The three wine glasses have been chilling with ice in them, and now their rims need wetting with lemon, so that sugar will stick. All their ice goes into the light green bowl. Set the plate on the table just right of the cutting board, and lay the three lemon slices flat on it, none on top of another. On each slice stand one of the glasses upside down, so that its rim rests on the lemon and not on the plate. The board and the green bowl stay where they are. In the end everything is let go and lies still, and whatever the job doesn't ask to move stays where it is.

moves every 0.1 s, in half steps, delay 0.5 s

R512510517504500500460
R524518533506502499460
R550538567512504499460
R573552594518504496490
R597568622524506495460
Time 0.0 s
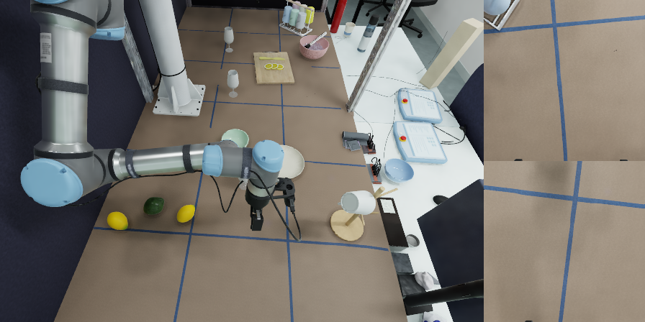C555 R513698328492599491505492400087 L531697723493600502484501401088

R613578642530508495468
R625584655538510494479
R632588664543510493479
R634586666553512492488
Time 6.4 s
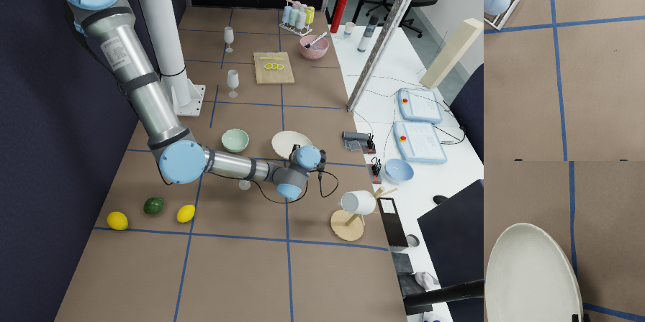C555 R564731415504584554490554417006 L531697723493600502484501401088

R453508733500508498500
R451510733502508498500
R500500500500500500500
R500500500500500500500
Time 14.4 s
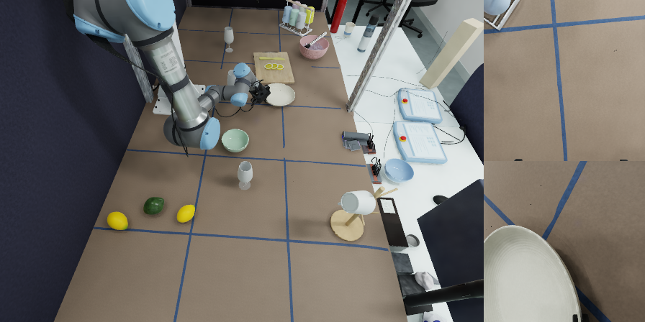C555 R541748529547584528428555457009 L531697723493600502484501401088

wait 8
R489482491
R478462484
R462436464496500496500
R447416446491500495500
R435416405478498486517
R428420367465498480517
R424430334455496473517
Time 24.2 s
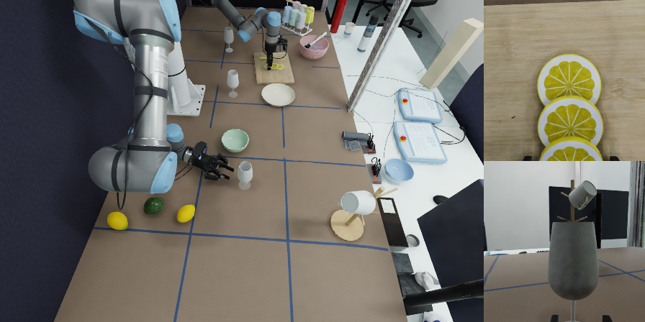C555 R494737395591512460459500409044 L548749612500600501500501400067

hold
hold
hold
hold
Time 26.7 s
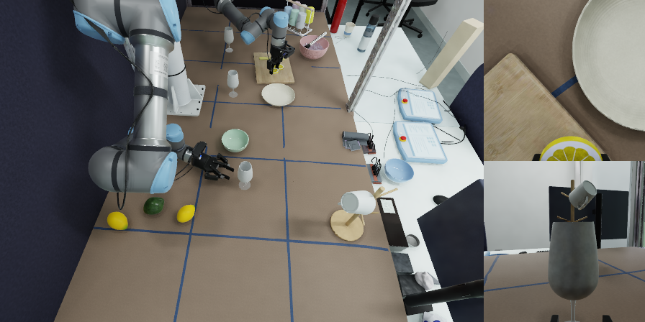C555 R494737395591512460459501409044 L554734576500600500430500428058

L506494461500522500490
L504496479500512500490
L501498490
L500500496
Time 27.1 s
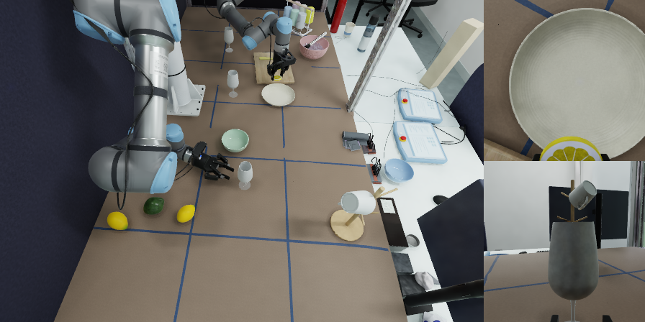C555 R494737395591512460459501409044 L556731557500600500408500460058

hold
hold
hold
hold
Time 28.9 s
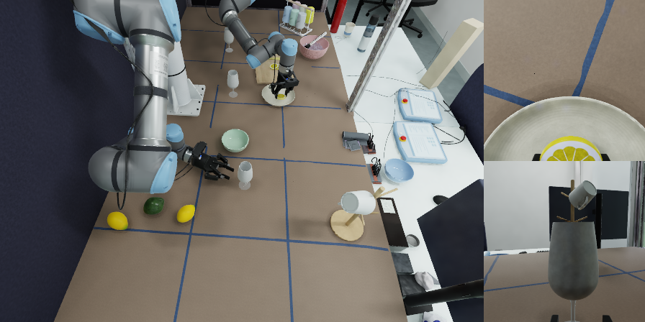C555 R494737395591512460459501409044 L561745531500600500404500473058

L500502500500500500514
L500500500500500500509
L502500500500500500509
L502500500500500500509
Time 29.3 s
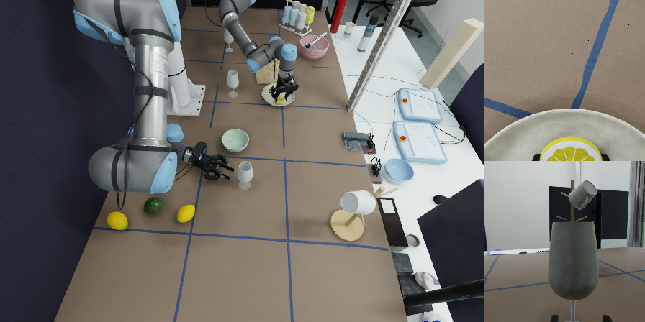C555 R494737395591512460459501409044 L561750530500600500404500473058

L502500500500500500506
hold
hold
hold
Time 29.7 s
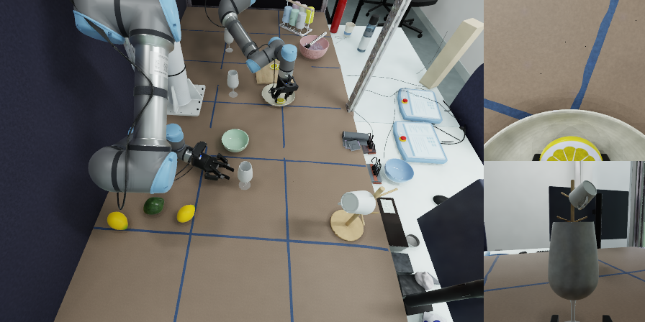C555 R494737395591512460459501409044 L561750530500600500404500473059

hold
hold
hold
hold
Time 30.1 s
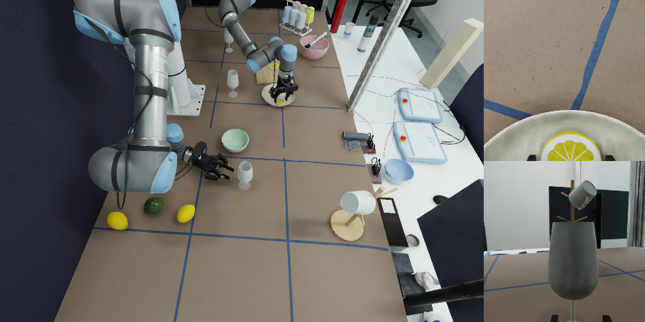C555 R494737395591512460459501409044 L561750530500600500404500473067

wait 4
L500478500
L500456500
L495432523500490500508
L492420549500478500508
L486430600500456500508
L480446641500438500508
L474464676500422500500
L471478701500412500500
L469486713500406500500
L467490719500402500500
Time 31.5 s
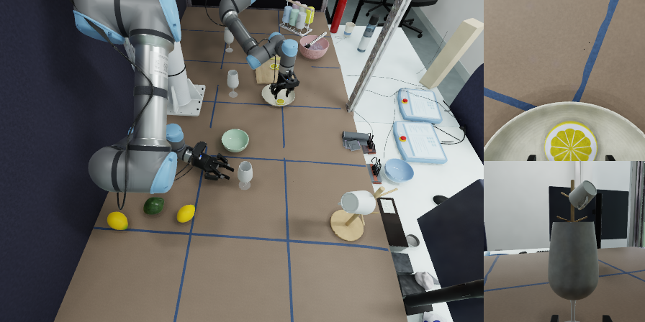C555 R494737395591512460459501409044 L561743532500600500405500470070

L466492723500400500500
L466492723500400502500
L467492719500402502500
L469492715500404500500
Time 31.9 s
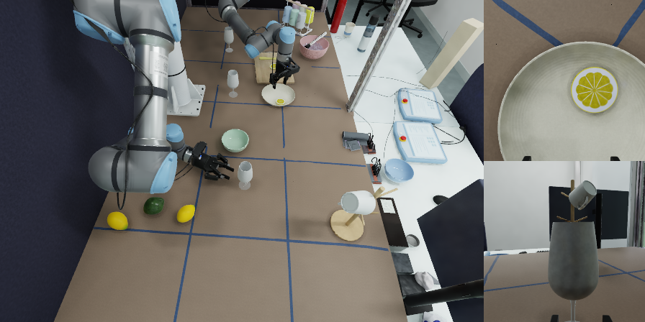C555 R494737395591512460459501409044 L559738551500600500418500443075

L470492693500414500500
L474494672500422500500
L478494638500438500500
L483496609500452500500
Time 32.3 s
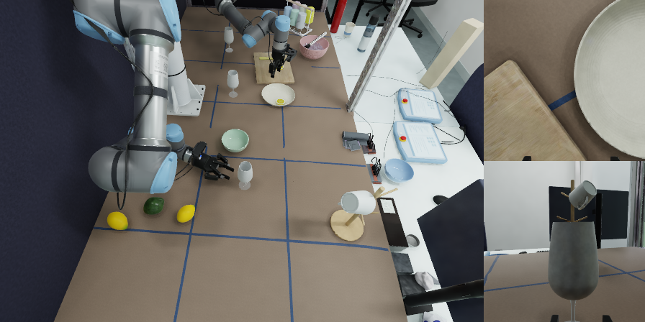C555 R494737395591512460459501409044 L555737577500600500448500415075

L488498572500468500500
L491500545500480500500
L495500525500490500500
L497500512
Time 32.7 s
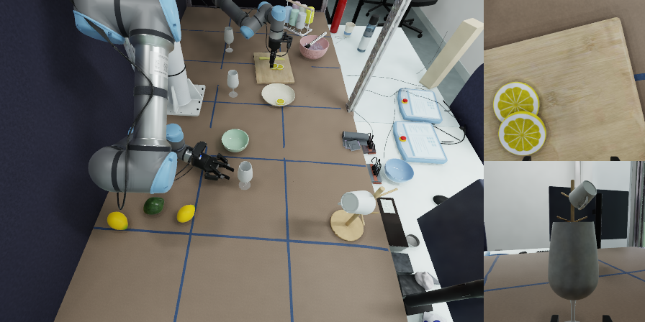C555 R494737395591512460459501409044 L552736601500600500482500402075

L499500506
hold
hold
hold
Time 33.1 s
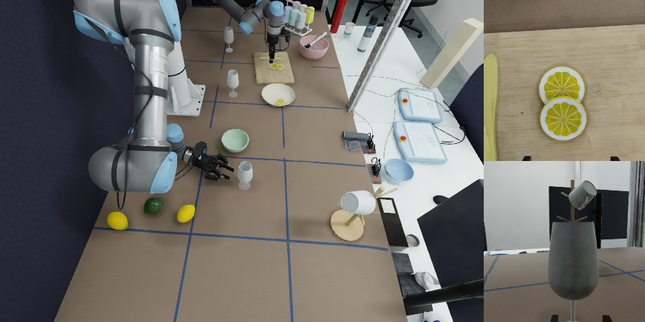C555 R494737395591512460459501409044 L550735611500600500498500400075

hold
hold
L514512500
L528524499
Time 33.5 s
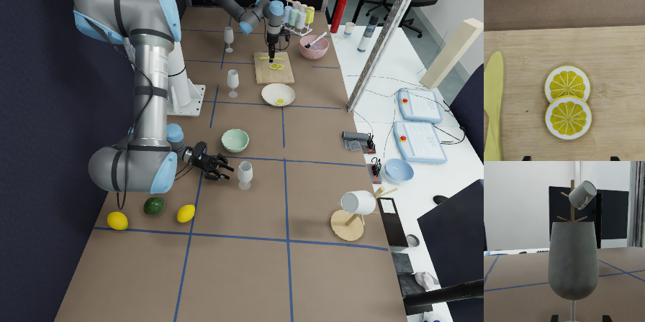C555 R494737395591512460459501409044 L550735612500600500499500400075

L542546501
L554564500
L546568499
L534566500
L520556500
L510548499
L504536498
L502524496
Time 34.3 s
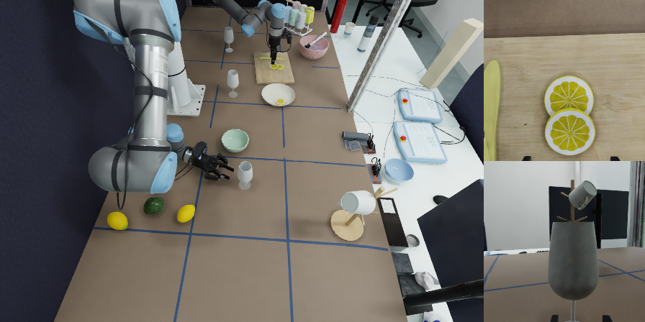C555 R494737395591512460459501409044 L554740612500600500500500400075

L500514496
L500508496
L500506496500500500460
L500504498500500500460
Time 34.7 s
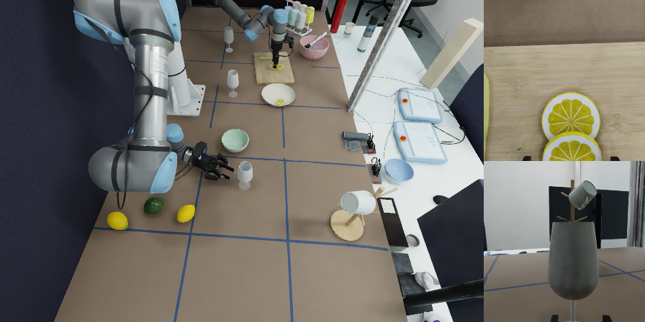C555 R494737395591512460459501409044 L558747613500600500500500400075

L500502498500500500460
hold
L500498500500500500460
L498498500500500500460
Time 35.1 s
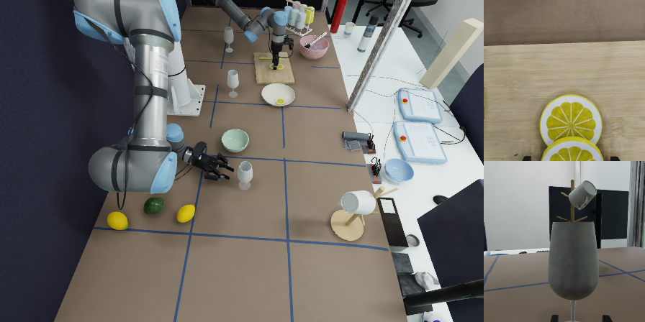C555 R494737395591512460459501409044 L558749613500600500499500400075

L498498500500500500460
L498500500500500500460
L498500500
L500500502
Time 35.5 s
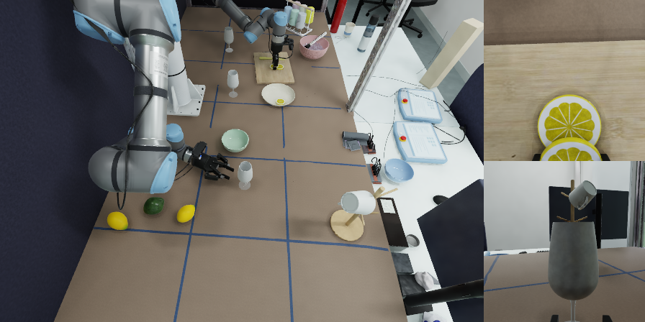C555 R494737395591512460459501409044 L558749612500600500499500400058

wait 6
L500476500
L500454500
L505434471500490500490
L507422443500480500490
L514434392500460500490
L520446347500446500490
L524464312500434500490
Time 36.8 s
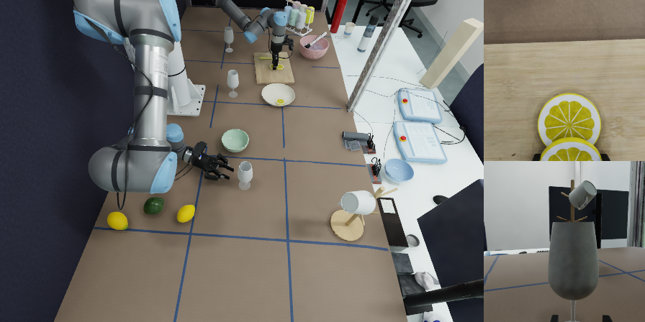C555 R494737395591512460459501409044 L558748612500600500499500400058

L524478292500426502490
L527486279500422502490
L526490275500420500490
L524496278500422500490
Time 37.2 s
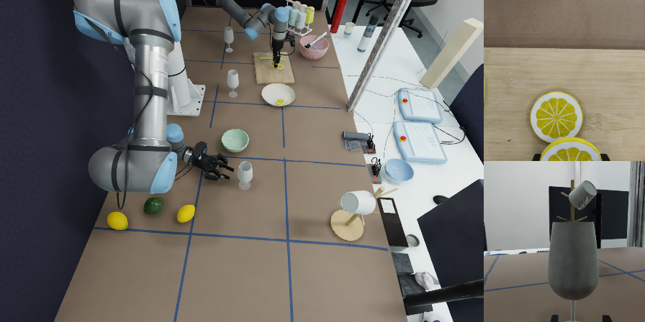C555 R494737395591512460459501409044 L559741606500600500507500400058

L523502284500424500490
L519528321500438500490
L515552353500450500490
L509566402500466500490
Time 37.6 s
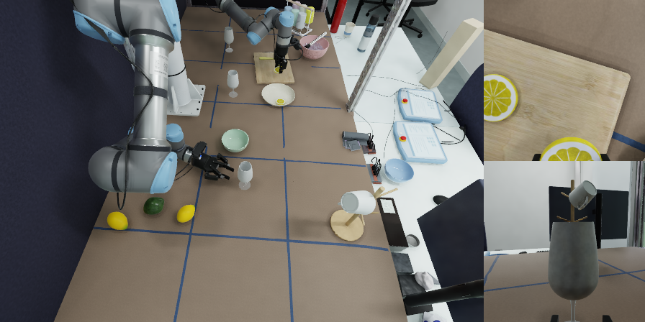C555 R494737395591512460459501409044 L562737583500600500536500407058

L503574439500480500490
L500564466500490500490
L498554482
L497536490
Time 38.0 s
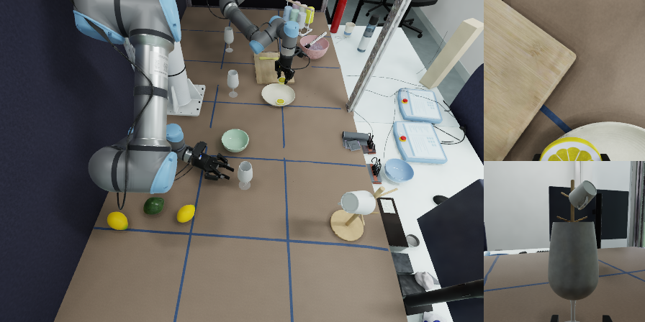C555 R494737395591512460459501409044 L565738558500600500563500422058

L497522492
L497512494
L497506494
L497504494500500500514
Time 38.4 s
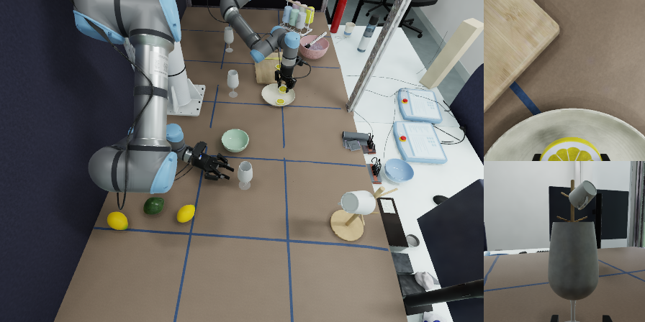C555 R494737395591512460459501409044 L566746549500600500571500430058

L497502494500500500509
L498500496500500500509
L498500496500500500509
L500500498500500500506
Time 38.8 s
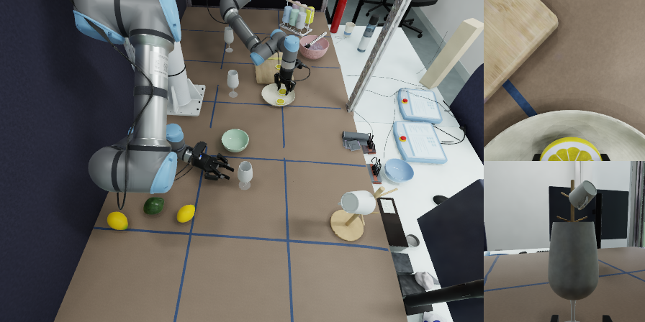C555 R494737395591512460459501409044 L566750549500600500571500430058

hold
hold
hold
hold
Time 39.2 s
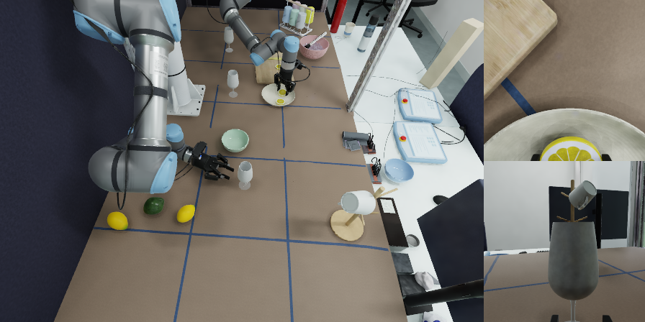C555 R494737395591512460459501409044 L566750548500600500571500430064

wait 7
L500476502
L500450502
L498430532500510500508
L494416567500522500508
L488430620500542500508
L483446665500558500508
L479464700500570500500
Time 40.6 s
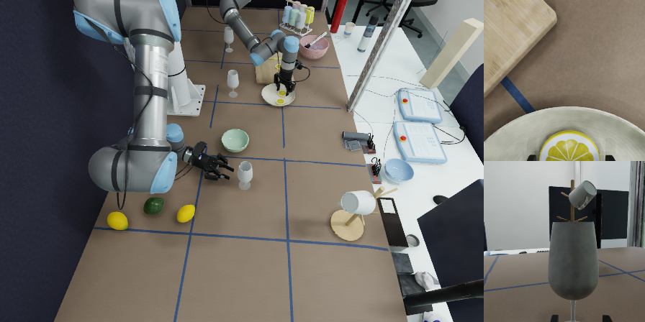C555 R494737395591512460459501409044 L566749548500600500571500430067

L477476720500576500500
L477484730500580500500
L475488732500582500500
L477490716500576500500
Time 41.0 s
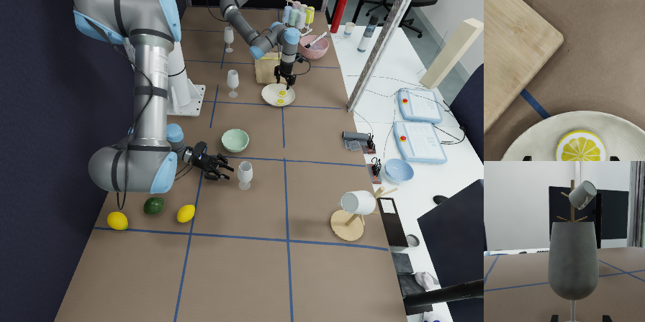C555 R494737395591512460459501409044 L565741555500600500565500424074

L477492698500570500500
L483492661500556500500
L485494629500546500500
L490496586500530500500
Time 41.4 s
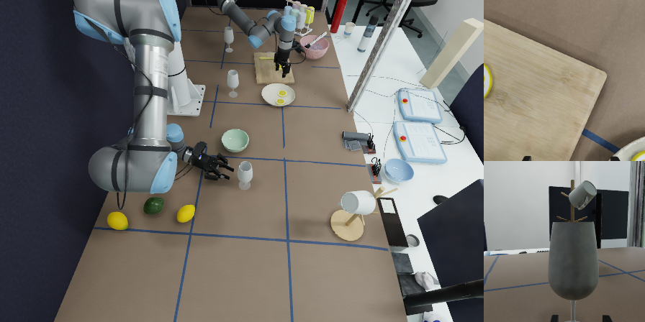C555 R494737395591512460459501409044 L563738580500600500539500408075

L494496553500518500500
L495498529500510500500
L498498514
L499498506
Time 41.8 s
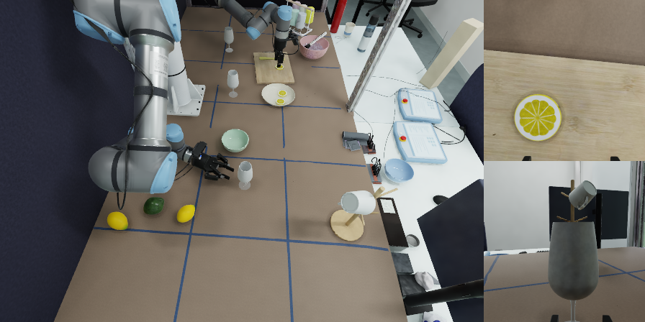C555 R494737395591512460459501409044 L560737604500600500510500401075

L500498504
hold
hold
hold
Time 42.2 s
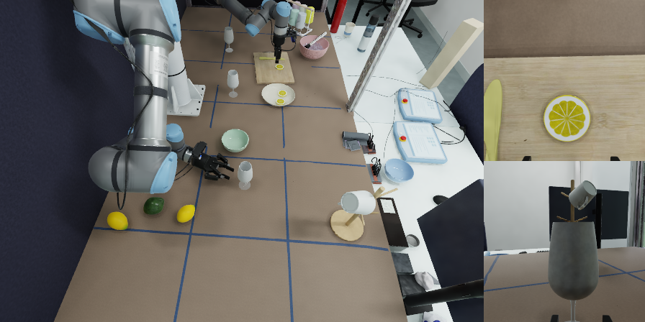C555 R494737395591512460459501409044 L559736612500600500500500400075

hold
hold
L516512498
L532526498
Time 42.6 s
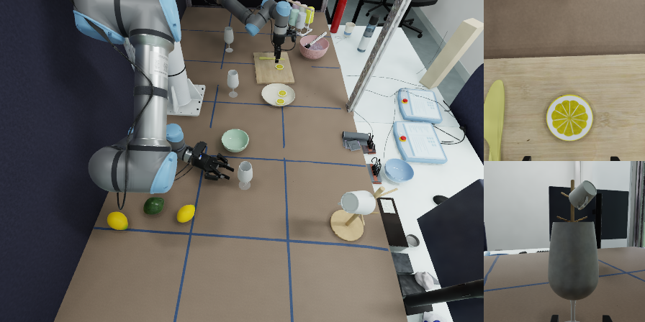C555 R494737395591512460459501409044 L559736613500600500499500400075

L546546499
L554562498
L544564499
L530560499
L518552498
L508546497
L502536498
L500524498
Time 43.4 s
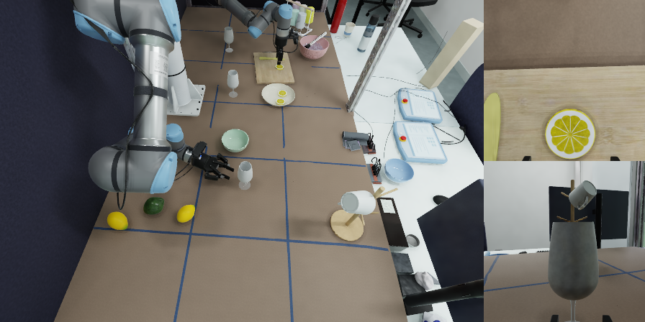C555 R494737395591512460459501409044 L564741613500600500500500400075

L500514498
L500508496
L498506496500500500460
L498504496500500500460
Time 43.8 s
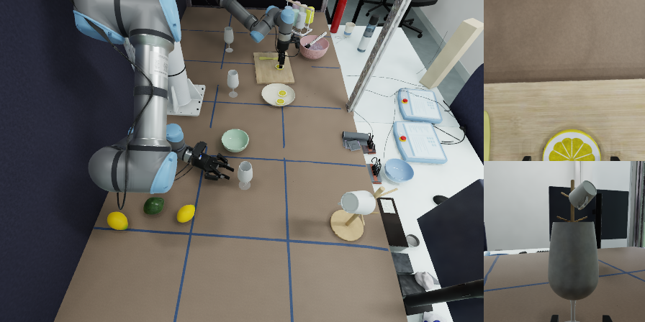C555 R494737395591512460459501409044 L567747613500600500500500400075

L498502498500500500460
hold
L500500500500500500460
L500500500500500500460
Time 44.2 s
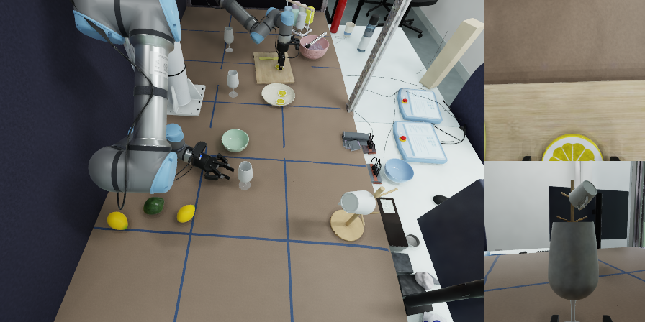C555 R494737395591512460459501409044 L567749613500600500500500400075

L500500500500500500460
L500500500500500500460
hold
hold
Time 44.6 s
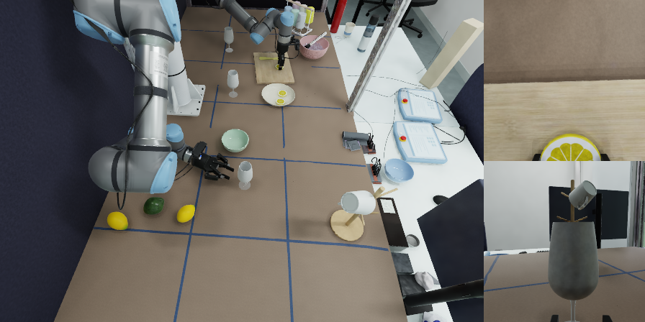C555 R494737395591512460459501409044 L567749613500600500500500400058

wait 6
L500476500
L500452500
L490432463500504500490
L482418430500508500490
L467432377500512500490
L456446332500518500490
L445464301500520500490
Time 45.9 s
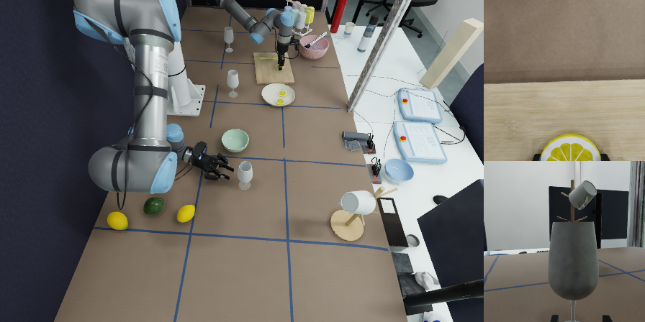C555 R494737395591512460459501409044 L567749612500600500500500400058

L441476285500522500490
L438482276500522500490
L435486272500524500490
L435494274500522500490
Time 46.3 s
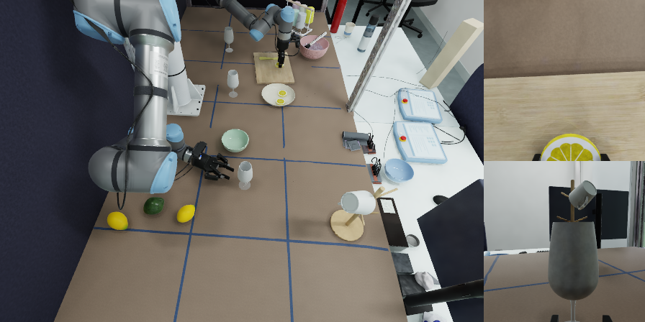C555 R494737395591512460459501409044 L565741605500600500497500400058

L436500278500522500490
L445522309500520500490
L455544340500516500490
L469562391500512500490
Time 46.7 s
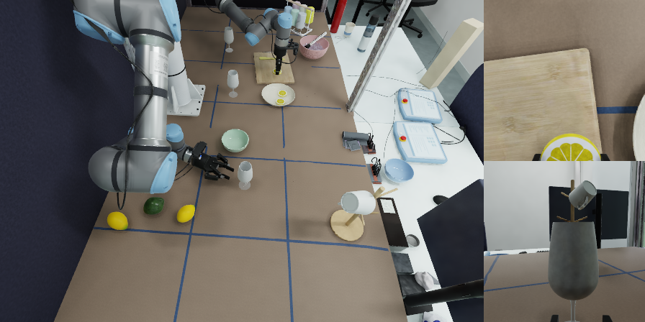C555 R494737395591512460459501409044 L558738580500600500488500401058

L480572432500508498490
L490566463
L496556482
L499538490
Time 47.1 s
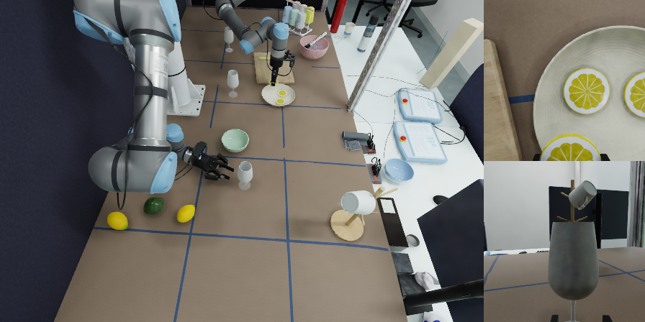C555 R494737395591512460459501409044 L551738554500600500480500402058

L500524496
L500512496
L502504498
L502502498500500500514
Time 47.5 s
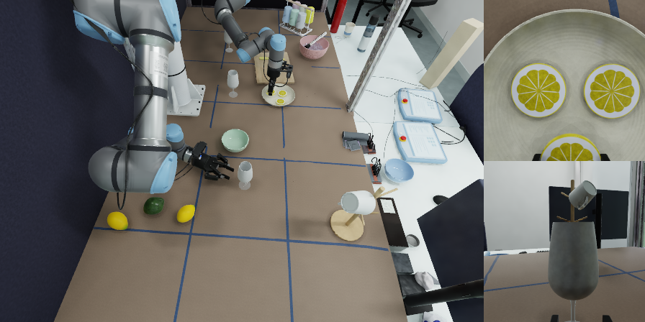C555 R494737395591512460459501409044 L548746544500600500476500403058

L502500498500500500509
L502500498500500500509
L500498500500500500509
L500498500500500500506
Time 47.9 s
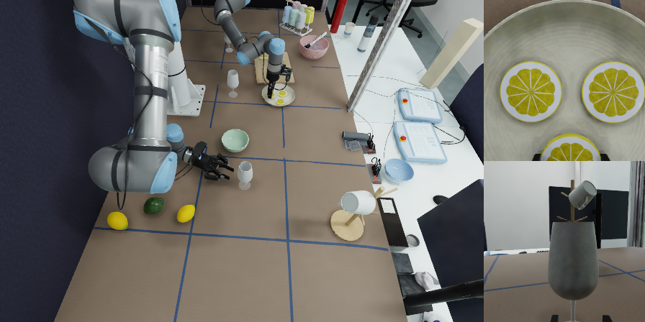C555 R494737395591512460459501409044 L547750543500600500475501403058

hold
hold
hold
hold
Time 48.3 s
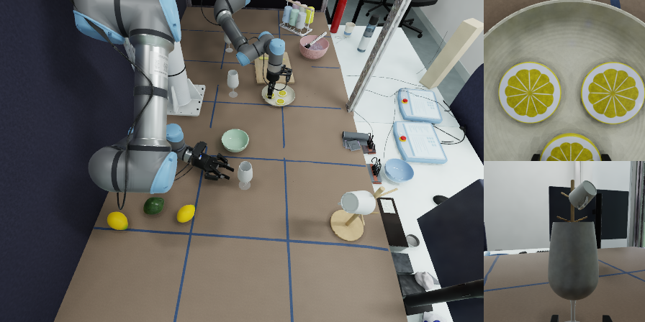C555 R494737395591512460459501409044 L548750543500600500475501403063

hold
hold
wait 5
L500478502
L500454500
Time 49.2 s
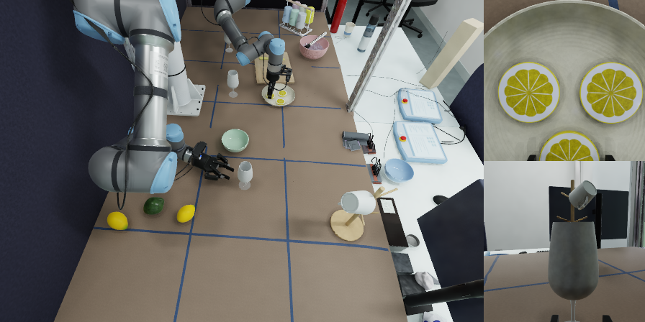C555 R494737395591512460459501409044 L547750543500600500475501403066

L487430512495510513500
L472414521491522523500
L444418541483540542478
L422428557473554560478
L406438571462566569478
L396444579452570574490
L393444581440570573493
L393442581430566571500
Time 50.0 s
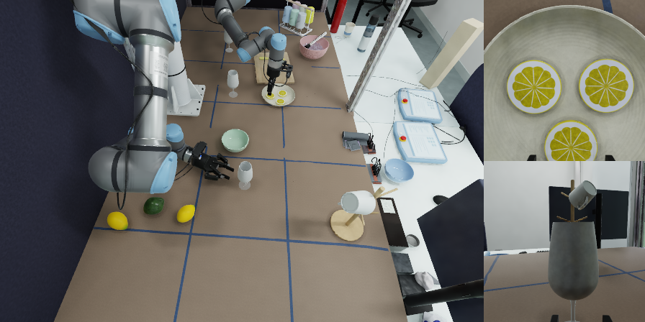C555 R494737395591512460459501409044 L546743544496600499472498404066

L396440575417558564500
L401440568408550561500
L410444557397538550500
L417448550390528543500
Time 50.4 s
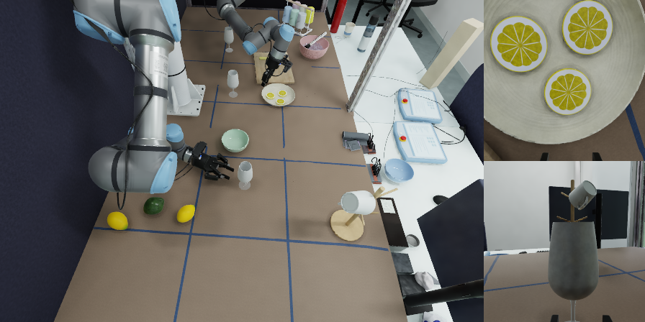C555 R494737395591512460459501409044 L535736552468594491452475416044

L436458536401516530500
L451470528411506516500
L456476523408498509500
L459488515403486495500
